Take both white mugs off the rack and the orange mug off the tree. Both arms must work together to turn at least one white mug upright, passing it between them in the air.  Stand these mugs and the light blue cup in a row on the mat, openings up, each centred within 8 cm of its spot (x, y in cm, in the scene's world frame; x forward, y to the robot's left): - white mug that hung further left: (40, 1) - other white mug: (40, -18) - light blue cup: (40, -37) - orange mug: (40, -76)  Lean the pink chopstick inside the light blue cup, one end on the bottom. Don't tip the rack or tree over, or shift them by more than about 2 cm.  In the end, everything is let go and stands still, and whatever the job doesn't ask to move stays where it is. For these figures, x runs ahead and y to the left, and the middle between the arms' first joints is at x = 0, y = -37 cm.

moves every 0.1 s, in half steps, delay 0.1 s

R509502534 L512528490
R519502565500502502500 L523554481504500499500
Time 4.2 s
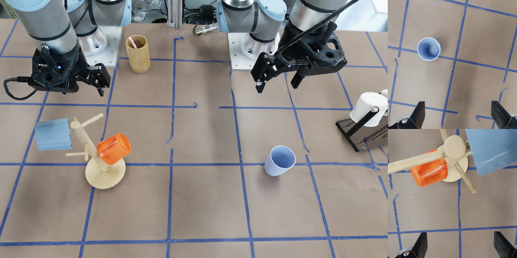C560 R436636351498600507400497502088 L555618344498600493402496480087

R533506622499504504500 L546606462506500499500
R547508666497506504500 L564650447508500497500
R554510700495506503460 L578684435510500497500
R559512721495506503460 L587704430510500497500
R560514731494506501460 L593716429508500497500
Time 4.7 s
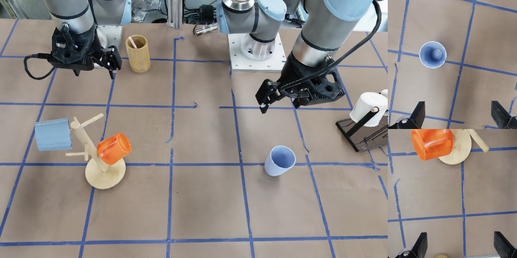C560 R442636370496600506400496504088 L562634338498600496402498479087

R559516735494506501490 L595720429507500497500
R556518739492506497460 L586696438
R554520738493506495475 L574670448
R546518715493504493488 L552620465
R541518690493504491487 L533576479
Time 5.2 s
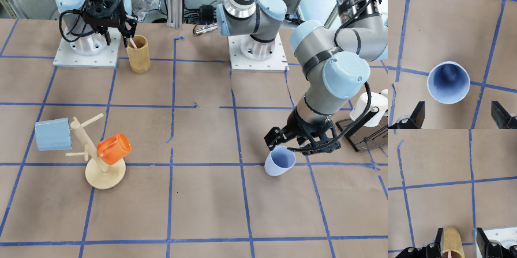C560 R451638405497600502400497507044 L575664328500600499402499479087

R527514635495502493495 L518542488
R518510587 L509520495
R509506548 L505510497
R504504525 L502504498
R502502512
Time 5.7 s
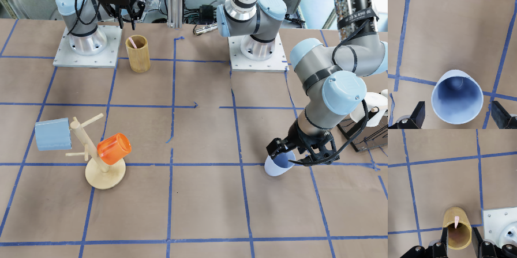C560 R455640424500600500400500508035 L578672326500600500402500479087

R501502506
hold
L500496502
L500496502
hold
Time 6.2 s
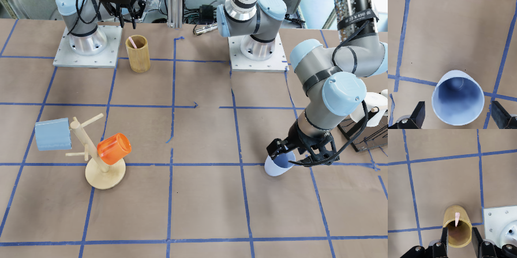C560 R455640425500600500400500508035 L578672326500600500402500479087

hold
hold
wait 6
R500508498 L498520498
R500520498500498500500 L498538498
R501546496500496500500 L498560498
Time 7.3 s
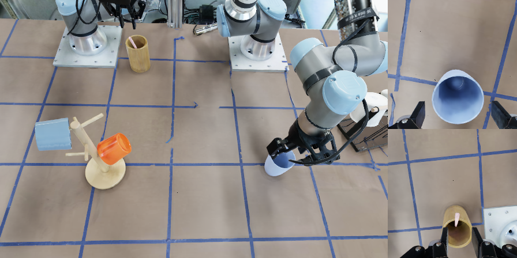C560 R455640425500600500400500508035 L578671326500600500402500479087

R501570494500492500500 L498576498
R501582494500492500500 L498568500
R501584496500492500500 L498556500
R500570498 L498534502502500500460
R500556500 L498516502502500500460
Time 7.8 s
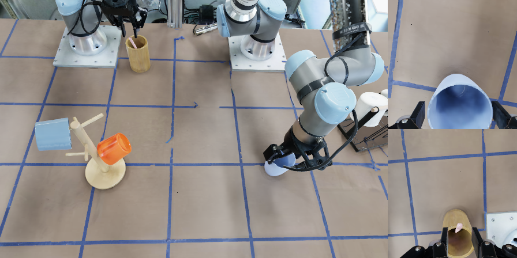C560 R455648424500600500400500505035 L578680326500600499402500479087

R500536500500498500465 L498506502502500500460
R500520500500500500465
R500510500500500500465 L498502500500500500460
R500504502 L498502500500500500460
R500502502500500500477 L498502500500500500460
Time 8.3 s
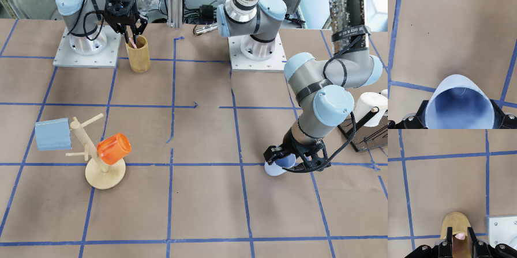C560 R455655424500600500400500504015 L578682326500600500402500479079

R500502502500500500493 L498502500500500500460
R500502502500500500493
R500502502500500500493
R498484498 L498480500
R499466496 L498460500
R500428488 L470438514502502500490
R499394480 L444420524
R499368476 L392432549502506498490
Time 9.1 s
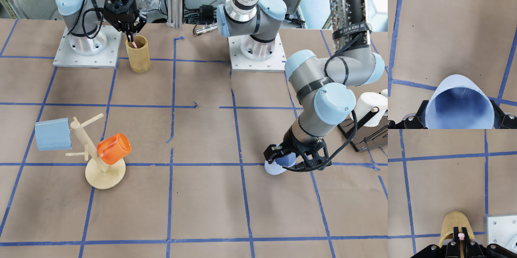C560 R455651424500600500400500504005 L577679326500600501402500479079

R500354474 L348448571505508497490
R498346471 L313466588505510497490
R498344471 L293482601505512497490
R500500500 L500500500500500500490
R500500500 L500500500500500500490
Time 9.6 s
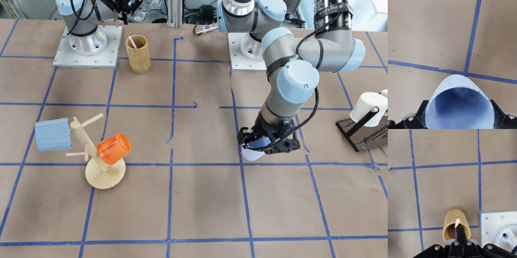C560 R455631420500600500400500504000 L555672336501600502401501483079

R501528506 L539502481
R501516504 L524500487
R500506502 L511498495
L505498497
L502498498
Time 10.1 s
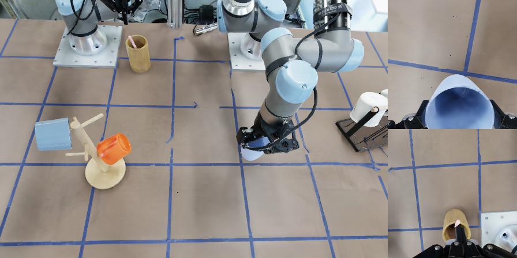C560 R455632420500600500400500504000 L557672335501600502401501483079

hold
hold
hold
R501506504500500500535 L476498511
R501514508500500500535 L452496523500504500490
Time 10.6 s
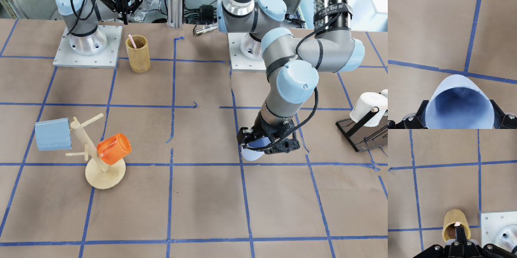C560 R455632420500600500400500504000 L557672335501600502401501483079

R502532516500502500535 L402494548500508500490
R503548525500502500535 L358492570502512498490
R502560529500504500523 L328494588502514498490
R501568533500504500507 L308496600502516498490
R502578529 L301500607500516500490
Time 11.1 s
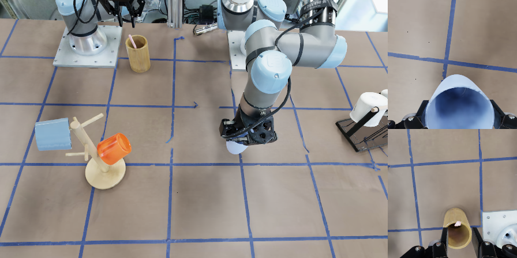C560 R455636422500600500400500504035 L545671340501600503401501486079

R501588522 L296500610498516500490
R502592514 L296502614498516502490
R501592510 L294500614495516503490
R501576506 L315514603495516503490
R499560504 L337530592495514503490
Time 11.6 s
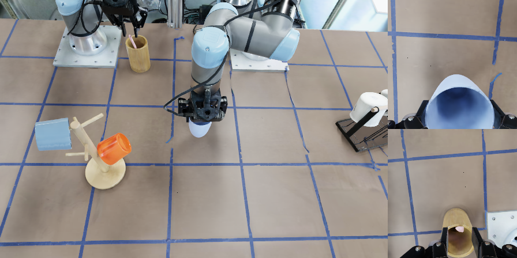C560 R455650425500600499400500506035 L512671357501600502400501495079

R500538502502500500465 L385550566498510502490
R500522502502500500465 L427566546498506502490
R500510500502500500465 L460562527
R500504500 L480552515
R500502500500500500477 L491536509
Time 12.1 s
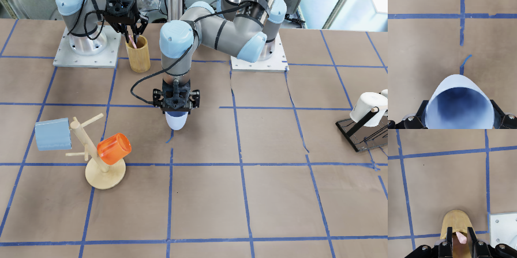C560 R455656426500600500400500506015 L495677366500600500400500500079

R500502500500500500493 L495522507
R500500500500500500493 L497512506
R500500500500500502493 L497508506
L499504504
hold
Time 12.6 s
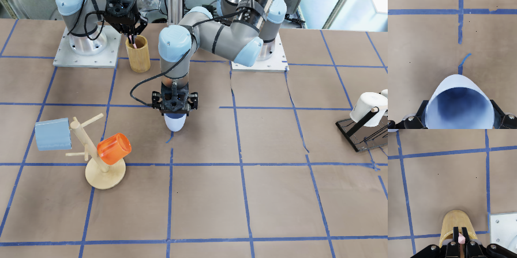C560 R455656426500600500400500506007 L494681367500600500400500500079

hold
hold
hold
hold
hold
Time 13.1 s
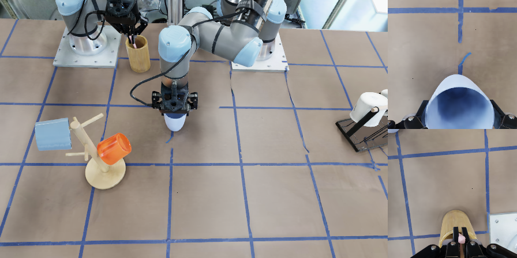C560 R455656426499600500400499506007 L494681367500600500400500500079

hold
hold
R500480498 L498498498500500500514
R499460494 L498496498500500500508
R500420488 L498478498500500500508
R499388482 L500460500500500500508
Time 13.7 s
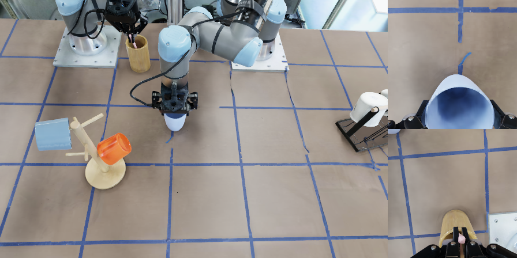C560 R455654426499600500400499506007 L494681367500600500400500500079

R499362478 L500422500500500500508
R497348475 L500390500
R499342476500498498493 L546392507502498502500
R500342474500496498493 L589406513501496504500
R515376468501462496493 L647436519503494507500
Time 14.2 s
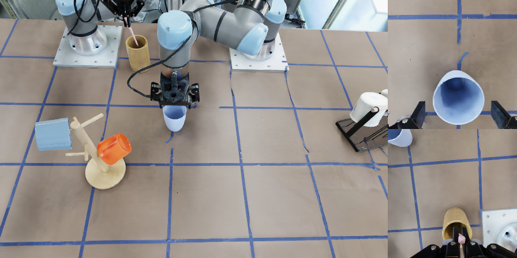C560 R455634422500600500400500506007 L496669367500600500400500500087

R528410460501430496493 L688464525503492508500
R545448452503394496493 L714488529501490510500
R556474446503370496493 L730502533501490510500
R563492442503354496493 L735514536496490512500
R567500441503346496493 L737520536495488509500
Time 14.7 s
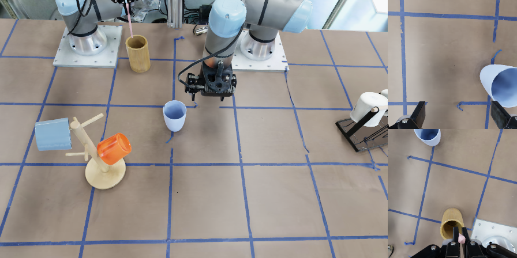C560 R460621416501600501406501467007 L523663370495600501400495496087

R569504439503342494493 L739526537493488509460
R571506440503340494493 L739530539491486509460
R571506440501340494493 L739532541487484506460
R571506440501340494493 L738534543485482504490
R571506440499340494493 L736534546482480501460
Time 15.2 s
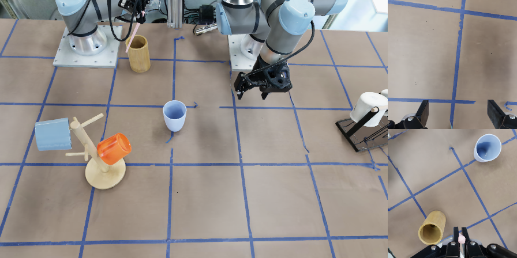C560 R469621408502600504452504412007 L556666374491600497401490490079

R571506440499340494493 L735534550480480499471
R571506440499340494493 L735534554478478497486
R571508440497340493493 L736534558476476497488
R571510440497340493493 L736532562475476494491
R571512440499340494493 L735532566473474492500
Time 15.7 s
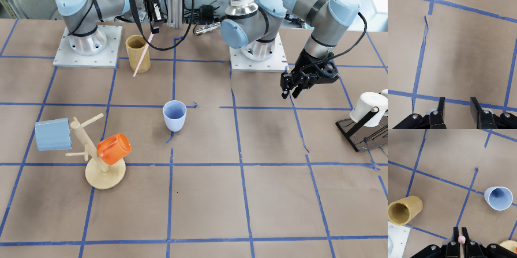C560 R480622398501600504542504409007 L596671382492598484403489480036

R571516440499338494493 L734528570469474488500
R569520439501338494493 L734526574468474485500
R563522444503354494493 L733522576464476483500
R554524449503372496493 L735520578462478480500
R537520465503410496493 L736518575454482479500
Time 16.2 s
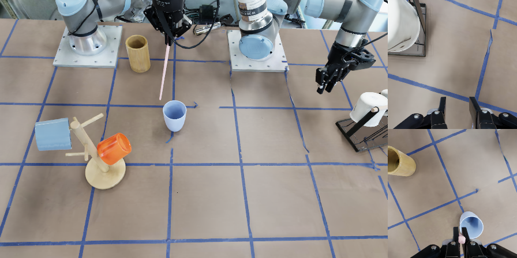C560 R490624390500600505593501463007 L628674390499595470405490470035

R525514477502442498493 L737516569451484477500
R514508488502468498493 L735518552439490473500
R507504493500484500493 L735518538431494472500
R505502497500494500493 L704520517431500474500
L673520503435502474500
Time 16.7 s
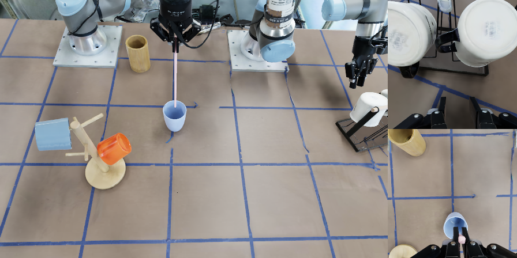C560 R494626385500600506600500500007 L667677399514581443407491465035

L619514499452502481500
L575510497467502487500
L541506498483502493500
L518504499490502497500
L508504499
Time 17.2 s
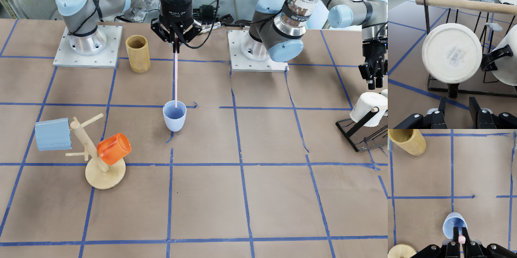C560 R494626385499600506600501501007 L685679400520564426406492468035

L504502501
hold
hold
hold
hold
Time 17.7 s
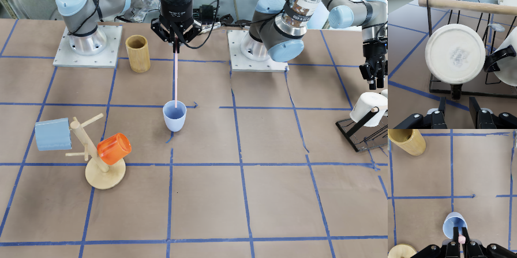C560 R495626385499600506600501501007 L686679400520563425405492469035

hold
R498522500 L500514484499494506500
R498542498 L505528468497490510500
R497584493 L512546445497490508500
R497620490 L514560429497492508500
R496648485 L514556433499496504500
R496664483 L512548443
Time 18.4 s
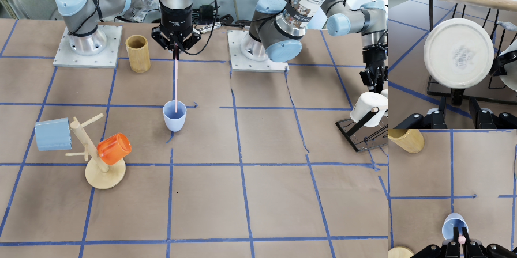C560 R494635385500600506600500501007 L687684394520563425407488465035

R496644485 L508532461500500500465
R495620489 L503518476500500500465
R497586492 L502510486500500500465
R497558495 L501504494
R499536496 L501502496500500500473
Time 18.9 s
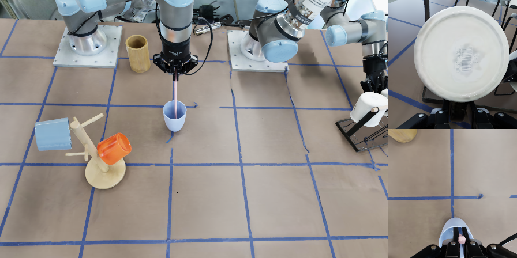C560 R494654383500600506600500501007 L688688389520563425407488465019

R498522498 L500502498500500500488
R498512498 L500500498500500500492
R498508500 L500500500500500500492
R498506500 L498500500500500500492
R498504500
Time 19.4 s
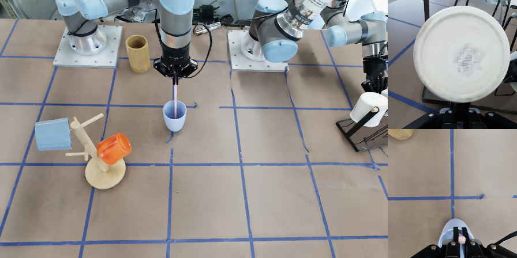C560 R494657382500600506600500501007 L689688389521563425407488465008

hold
hold
hold
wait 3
R500500500500500500525
R500500500500500500525
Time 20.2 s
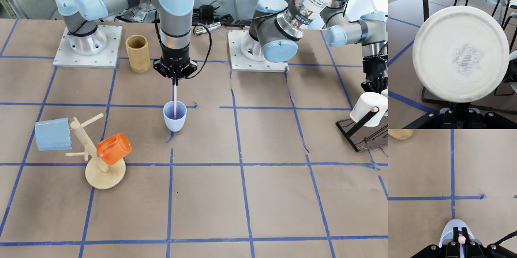C560 R494658382500600506600500501007 L688688388521563425407488465008

R500498500500500500525 L499490510
R500498500500500500525 L495482518
R500480500500500500516 L493462535
R500460498 L489446549
R501422496 L485432559
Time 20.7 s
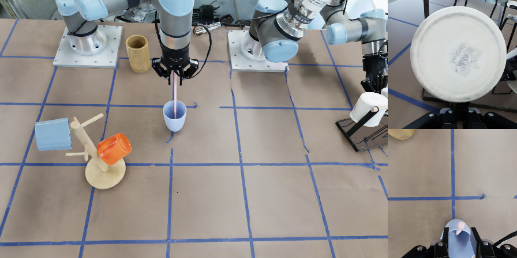C560 R494657382499600506600501501032 L688687390520563425407488465008

R501388492 L485424564
R540384488497492490500 L485416562
R579386485495486479500 L485410559
R636408483493478463500 L488396543
R678426483493470452500 L492382529498500500492
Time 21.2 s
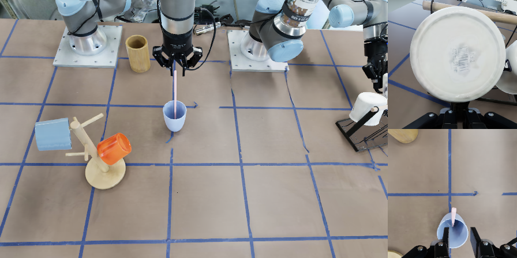C560 R497644381502600506600497503031 L685676399520563425407488465008

R710446484492466442500 L477380519494510513492
R728456487493464436500 L462384511488518527492
R738464490492462432500 L431396504483534546492
R741470494492460430500 L405406500479546562492
R745474497492460428500 L369414497475564577492
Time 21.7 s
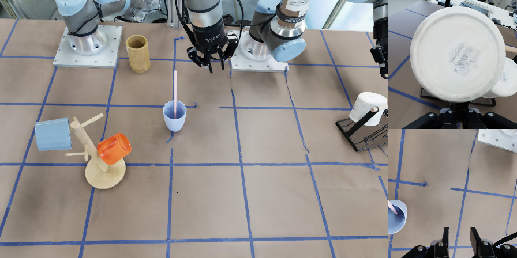C560 R528636378530595505593469520031 L681660402509562422407477472008

R745474499492460428500 L341418495471578591492
R744474503491460426500 L317420494465592604492
R744474505491458426500 L301416495460604611492
R744474507487458423500 L296410499455610619492
R742472507485458421500 L299406503450612620492
